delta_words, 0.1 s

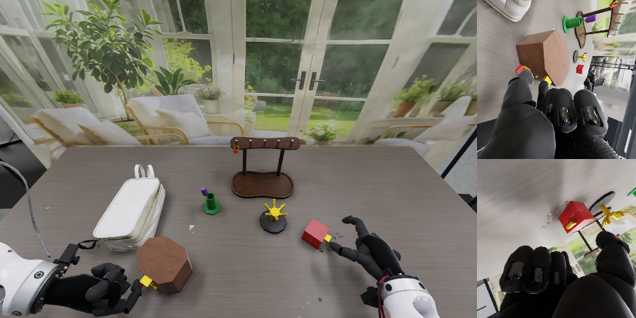R 280 544 258, -66 50 55, -64 0 -77, 72, tips -45 -108 209, -31 -196 207, -10 -118 108, 4 -115 107, 15 -113 96. L -248 530 153, 19 84 50, 96 -4 -29, 20, tips -13 141 197, -2 156 182, -8 128 111, 4 125 96, 20 119 86. Camera 616, 0 68 73, 100 0 0

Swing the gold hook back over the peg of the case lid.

R right 0 open 3i500500500 L left 4 down 1 near 2 tipaway 0 open 1t499499500i500499499
